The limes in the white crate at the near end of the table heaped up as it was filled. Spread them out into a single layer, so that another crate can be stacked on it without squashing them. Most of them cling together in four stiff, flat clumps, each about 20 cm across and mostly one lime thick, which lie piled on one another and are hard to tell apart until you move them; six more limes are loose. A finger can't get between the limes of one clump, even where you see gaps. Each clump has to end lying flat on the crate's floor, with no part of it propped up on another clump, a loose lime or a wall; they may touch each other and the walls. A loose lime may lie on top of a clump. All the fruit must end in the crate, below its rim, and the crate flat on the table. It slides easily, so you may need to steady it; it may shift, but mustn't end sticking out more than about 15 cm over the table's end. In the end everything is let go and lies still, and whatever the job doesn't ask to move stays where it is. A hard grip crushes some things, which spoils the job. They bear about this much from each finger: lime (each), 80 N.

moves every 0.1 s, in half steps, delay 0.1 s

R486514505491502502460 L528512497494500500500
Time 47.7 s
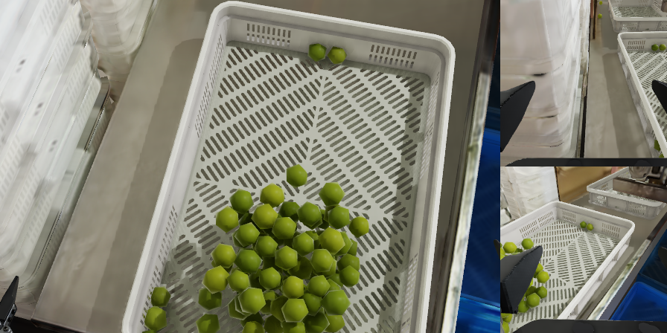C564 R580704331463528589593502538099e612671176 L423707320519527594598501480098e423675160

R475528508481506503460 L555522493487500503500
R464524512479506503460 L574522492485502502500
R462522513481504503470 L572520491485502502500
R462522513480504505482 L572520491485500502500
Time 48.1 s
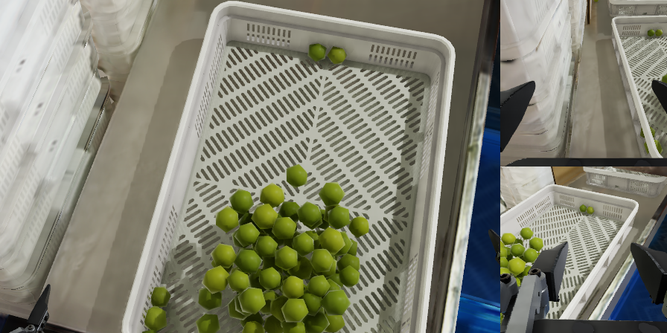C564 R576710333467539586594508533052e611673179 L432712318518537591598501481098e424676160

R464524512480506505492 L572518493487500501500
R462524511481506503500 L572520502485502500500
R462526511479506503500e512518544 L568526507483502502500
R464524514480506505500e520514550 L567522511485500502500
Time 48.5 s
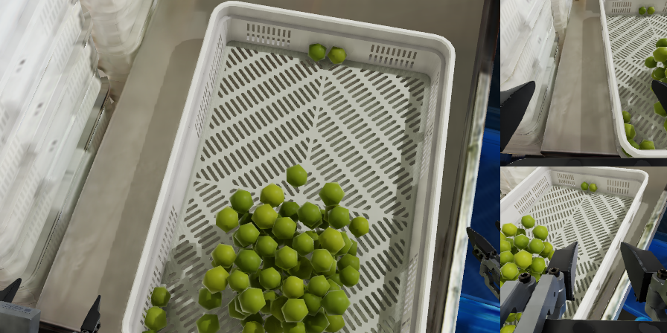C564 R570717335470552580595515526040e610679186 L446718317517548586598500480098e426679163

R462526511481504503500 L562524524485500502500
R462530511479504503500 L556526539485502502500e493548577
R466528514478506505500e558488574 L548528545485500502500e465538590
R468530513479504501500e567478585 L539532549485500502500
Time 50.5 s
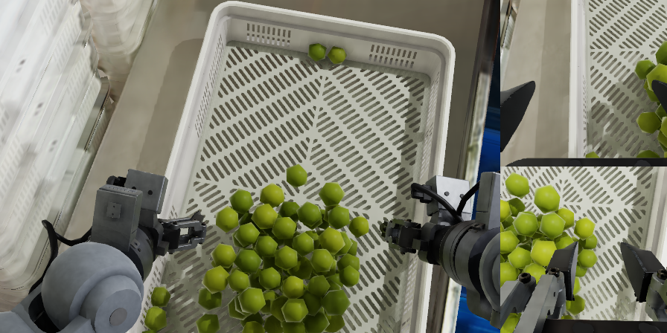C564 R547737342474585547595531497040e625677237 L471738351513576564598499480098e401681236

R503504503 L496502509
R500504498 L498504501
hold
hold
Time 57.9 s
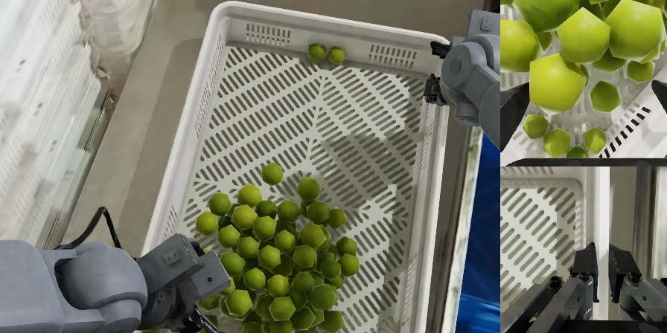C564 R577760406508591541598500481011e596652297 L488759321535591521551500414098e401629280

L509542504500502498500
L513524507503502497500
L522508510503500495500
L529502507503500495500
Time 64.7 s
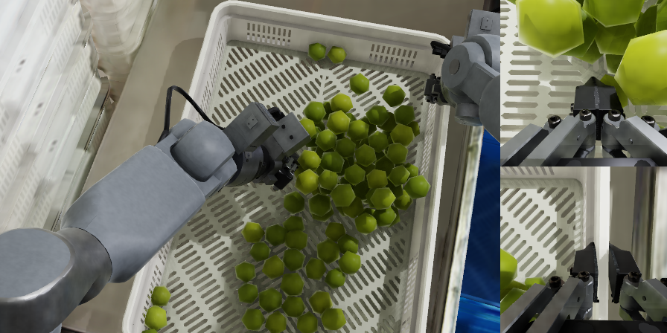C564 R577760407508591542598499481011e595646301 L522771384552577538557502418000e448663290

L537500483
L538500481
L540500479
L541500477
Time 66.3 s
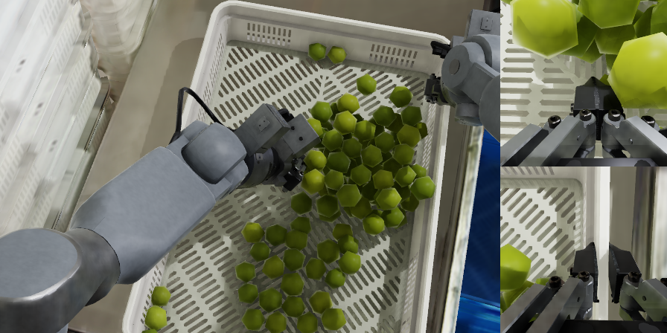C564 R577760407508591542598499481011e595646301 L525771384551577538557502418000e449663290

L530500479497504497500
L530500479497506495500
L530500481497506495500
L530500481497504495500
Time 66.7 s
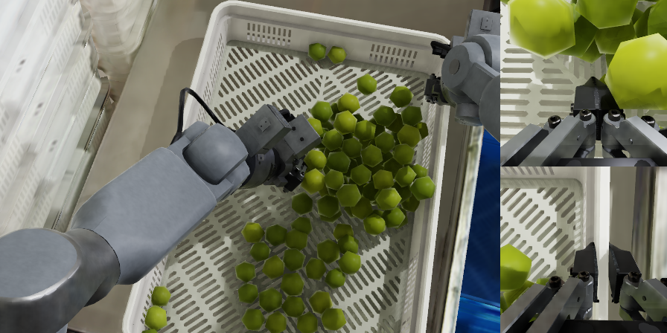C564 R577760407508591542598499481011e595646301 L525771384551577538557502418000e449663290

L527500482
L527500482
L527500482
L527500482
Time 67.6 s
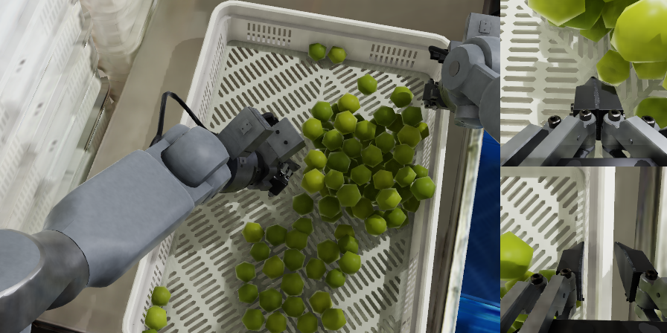C564 R576762404507592539598500482029e595646300 L517770381551578537559500419000e440662289

R511502480496502501500 L458482446497494505500e415496470
R506498491 L485486463e452504478
R503498486498502500500 L488488458496496499500
R501498480496502501500e516482500 L472488446495492503500
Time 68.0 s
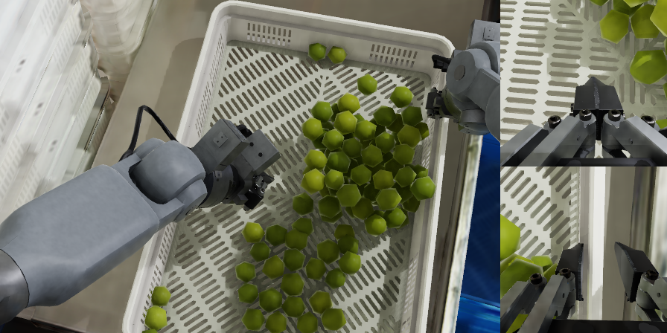C564 R577763400507593536598499482029e598646300 L509767373547580538563501422000e425660284

R498498475e519480499 L460488436495492505500
R507492489 L485490453
R503492486498500500500 L487492451498498501500
R501492482496500501500 L471496441497496503500
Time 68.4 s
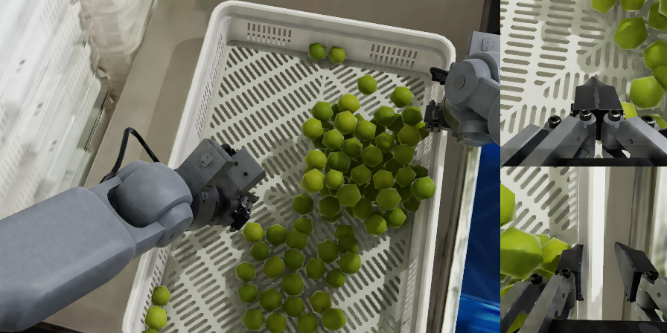C564 R576764394507594533598499482029e601644299 L502765364543582538566501425000e415659279

R500490477496500501500 L467500428495498505500
R503490488 L484500451
R498492491500502502500 L487506451
R500492490 L476514447e470488480
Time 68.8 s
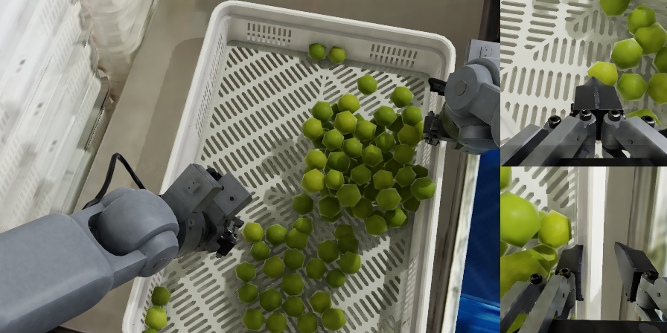C564 R575764389506596529598499482029e603642298 L497764354540583538568500426000e407658274

R502492492500502502500e510482502 L473520442e470488480
R501492494e505482505 L483514454
R505488503 L490514467
R503490503500500500500 L493520469
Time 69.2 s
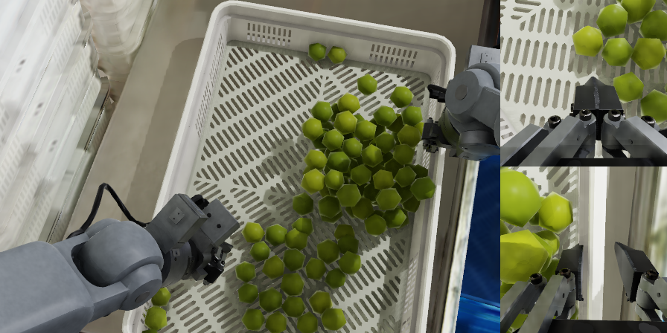C564 R574764385505596527598500482029e605641298 L493766345540583538568500426000e402656270

R507492504 L494518474
R508490508 L492514482
R506492508 L492514483500502502500
R506490508 L494514484
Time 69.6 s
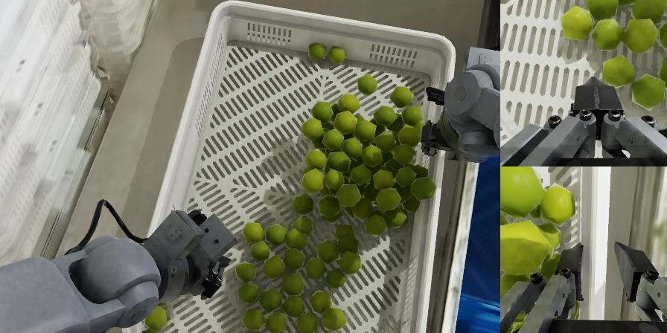C564 R573764384505596526598500482029e605640298 L493768341541583537567500426000e401657268

R506490508e499484506 L494514482
R504492507e496482507 L494512482e498494501
R506490510 L495510488e499492504
R502492509 L495506495
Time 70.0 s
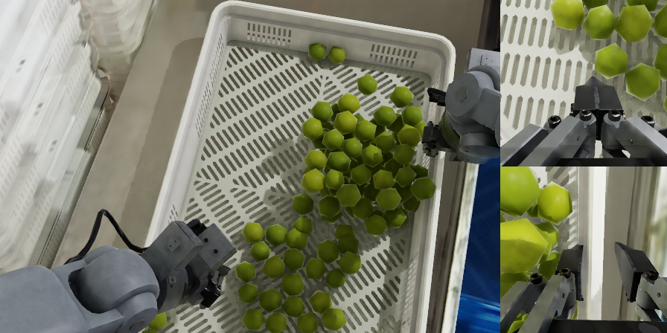C564 R574764384505596526598500482029e605638299 L492770338541584537567500425000e401657268

R501492511 L496502499
R503492511 L496504499
R504492509 L497504497
R502494507 L497502497
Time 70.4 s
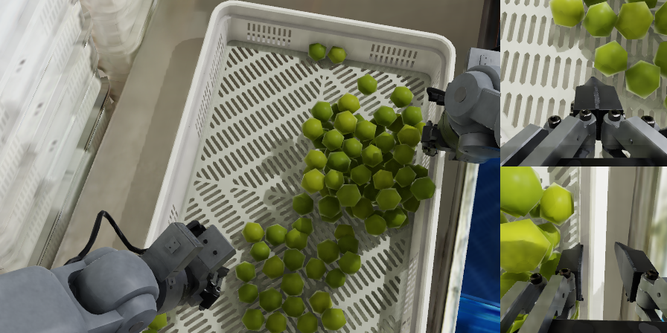C564 R573764384505596527598500482029e605638299 L492771338541584537567501425000e401657268

R503496503
R504500501
hold
hold
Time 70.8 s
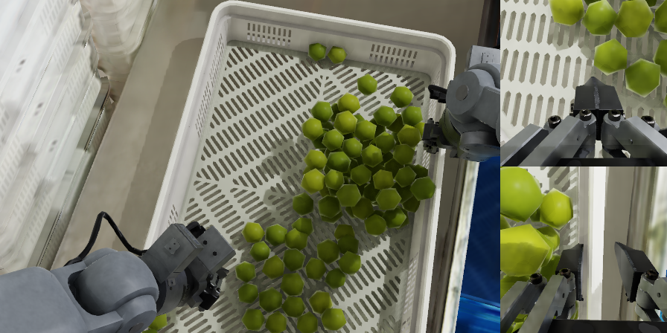C564 R574763385505596527598500482029e605638299 L492771338540584537567501425000e401657268

hold
hold
R489502510501490502540 L517502498
R481504518505480505540 L536502497
R473508510504474507540 L550502488
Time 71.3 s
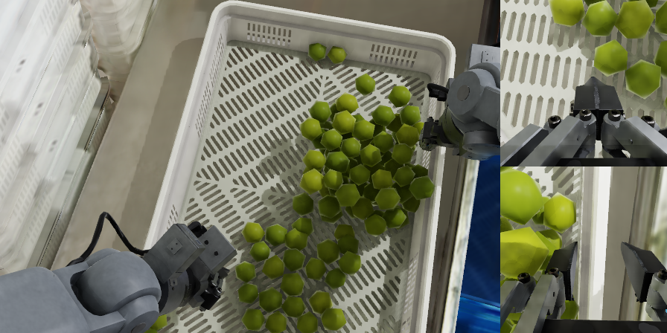C564 R574763386503596529599501486050e605638299 L493771338540584537567501426000e402657269

R460510496502468509539 L549500487
R455512489502466507528 L554500481
R449514483501466504516 L562498476
R457514483499464504505 L559498478
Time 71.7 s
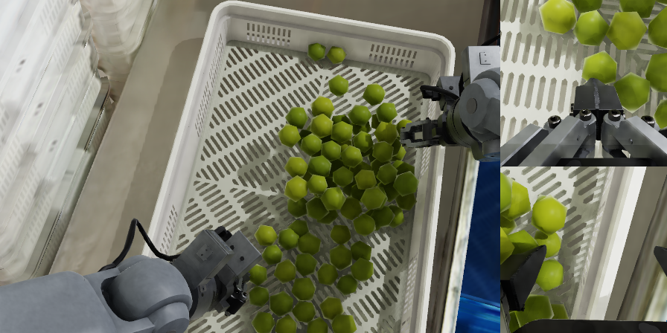C564 R571764389495594533600503507095e605637299 L502771336539584538567502426000e406660271

R462514486497464503500 L552500480
R480482489494464499500e488466516 L546500483
R498452493495464497500e498442516 L542500482
R503450503499476496500 L530498487
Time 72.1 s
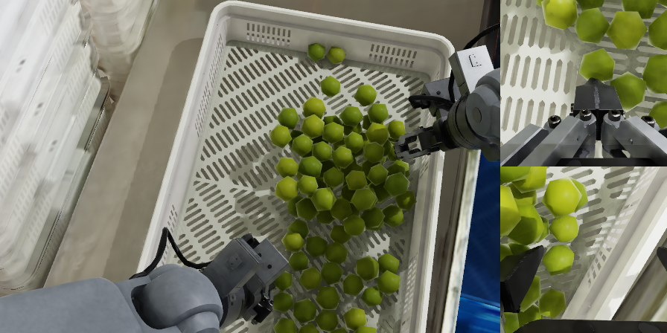C564 R567762387486595529594504533097e604633301 L510771334539584538567502426000e410663273

R512448501500478494500 L528498486e513496514
R507442489496468493500 L530498487e515494516
R504450499500476494500 L526500488
R495476488499476496500 L525498490
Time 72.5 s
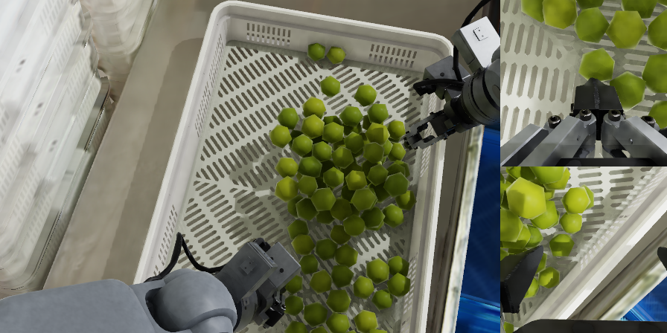C564 R568751387485595526586500550098e605623302 L514771332539584537567502426000e412663274

R486496466497464497500e485466509 L521500491
R484496467497460497500e481464512 L523500489
R485496469497460495500 L521500489
R484500467497462497500 L517500492e509492513
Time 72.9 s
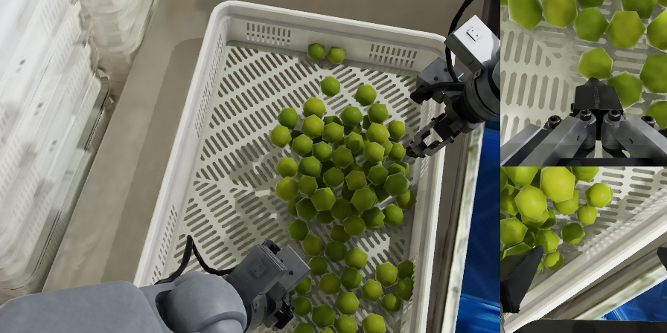C564 R566748382481596520571499570098e603616303 L516771332539584538567502426000e414663275

R482502467499462498500 L517500492e509490515
R485504471499464498500 L512500493
R486506474497470497500 L514500493
R490506481499476498500 L515500491
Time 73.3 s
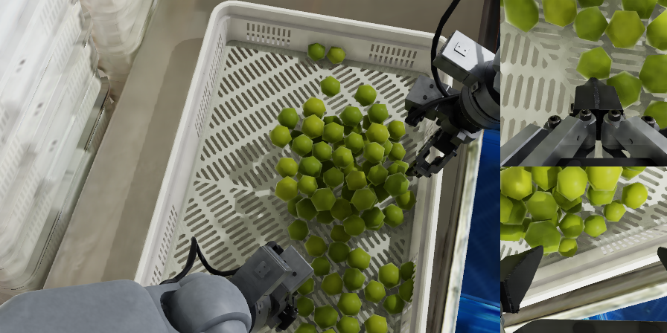C564 R563749376478597513550500587098e601614304 L517771332539584537567502426000e415662277

R496502493500486498500 L515500491
R496502491499490498500 L515500491
R492502490498486500500 L515500491e506492510
R492504490500482500500 L515500491e507490512
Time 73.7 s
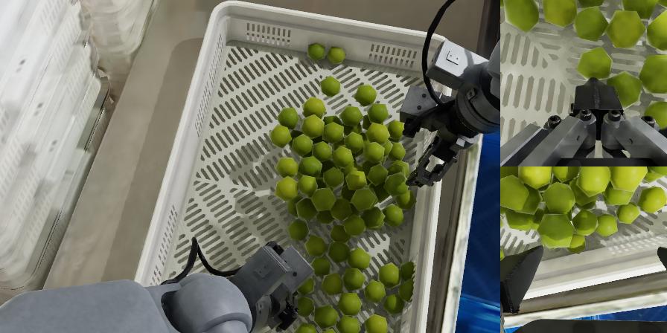C564 R561749373477597510540500592098e599614305 L517771332539584538567502426000e415662277

R497504489500484498500 L515500491
R495506486499486498500 L515500491
R494502492498492500500 L515500491
L515500491
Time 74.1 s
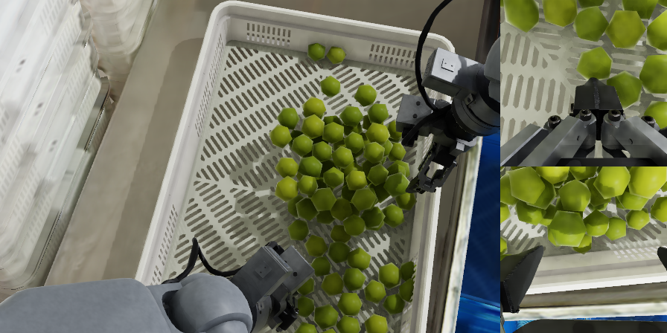C564 R560750371477597507530500595098e598613306 L517771332539584538567502426000e416661278

L515500491
L515500491
L515500491
L515500491
L515500491
L515500491
R506504526499484496500 L515500491
R512506552500468494500 L515500491
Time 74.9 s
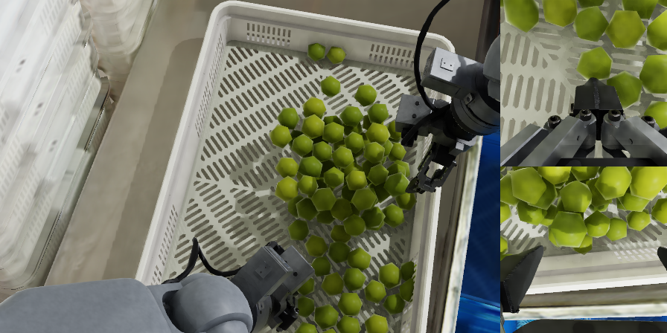C564 R560750372477597506527501596098e595615306 L517771332539584538567502426000e416661278

R514522574502468492500 L515500491
R519538573502472492500 L515500491
R513538557504480493500 L513500491
R513546540506492493500 L513500491
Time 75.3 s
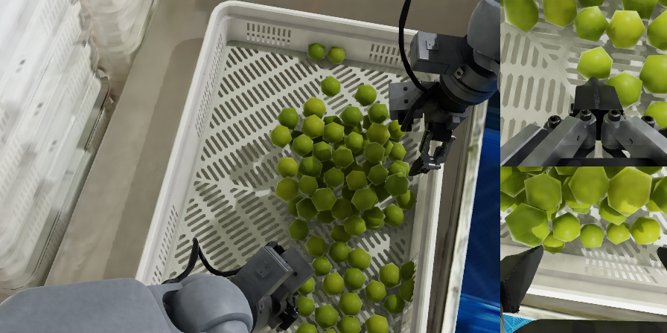C564 R561756382480598499504502600098e581632309 L517771332539584538567502426000e416661278

R511556523508500494500 L515500491
R506542510507502496500e464578472 L515500491
R507510506e484532488 L513500491
R503492511e491516494 L513500491
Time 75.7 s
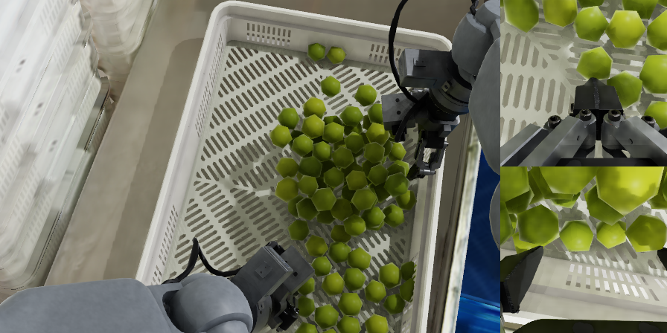C564 R562765384483599501501499600098e571650305 L517771332539584538567502426000e416661278

R503496505e491516494 L515500491
Re489518493 L515500491
Re489518493 L513500491
R503498503e489518493 L513500491
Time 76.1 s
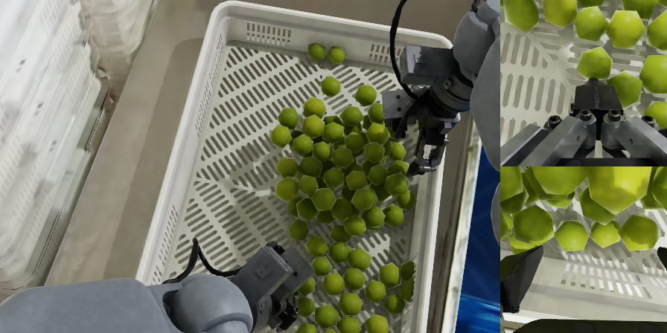C564 R562764385483599502501498600098e571649305 L517771332539584538567502426000e416661278

Re487520493 L515500491
Re489520493 L515500491
R497502497e489518493 L513500491
R497502497e489518493 L513500491
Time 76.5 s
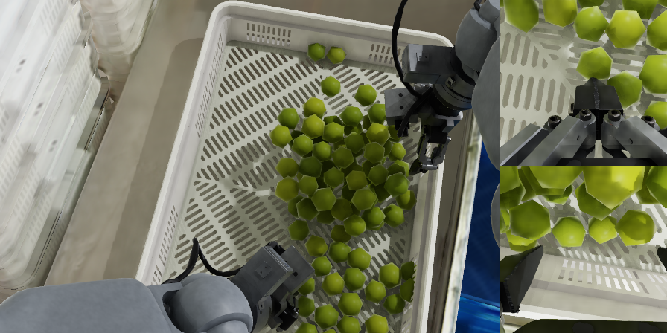C564 R563764386483599502502498600098e571649305 L517771332539584538567502426000e416661278

Re489518493 L513500491
Re489518493 L513500491
R503498503e490520491 L513500491
Re490520491 L513500491
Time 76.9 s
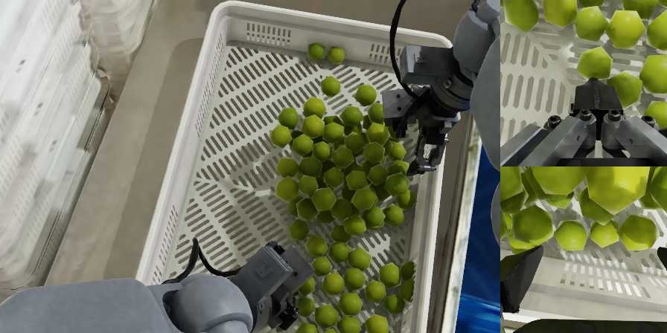C564 R562764385483599502501498600098e571649305 L517771332539584538567502426000e416661278

Re490520491 L515500491
R497502497e489518493 L513500491
R496502499e489516493 L513500491
Re489516493 L515500491
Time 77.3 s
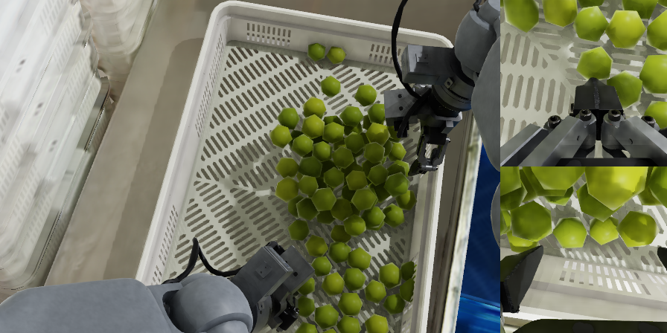C564 R562764386483599502502498600098e571650305 L517771332539584538567502426000e416661278

Re489516493 L513500491
Re491514494 L513500491
Re493512496 L513500491
Re493510496 L513500491
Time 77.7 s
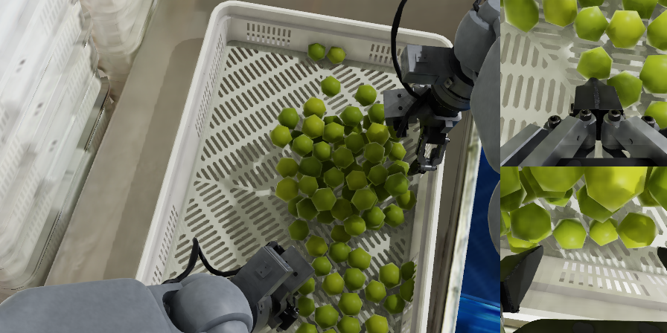C564 R562764386483599502502498600098e572649305 L517771332539584538567502426000e416661278

R492504492503500503500 L513500491
R483508485508500508500 L513500491
R465504466503498513500 L513500491
R451508457497496514500 L513500491
R436502461496492517500 L513500491
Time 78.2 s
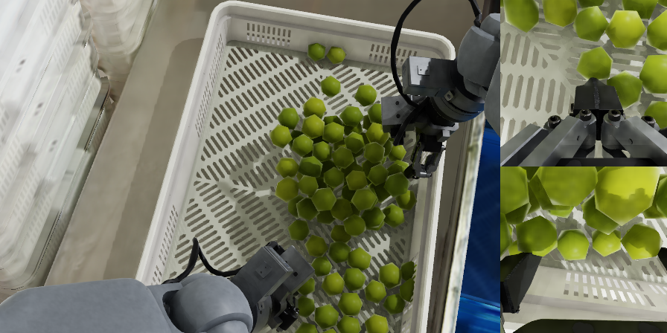C564 R559765384478597507502493600098e580638308 L517771332539584538567502426000e416661278

R426496465495488519500 L513500491
R440496477497492514500 L513500491
R440496477495494513500 L513500491
R423496468494492515500e505508497 L513500491
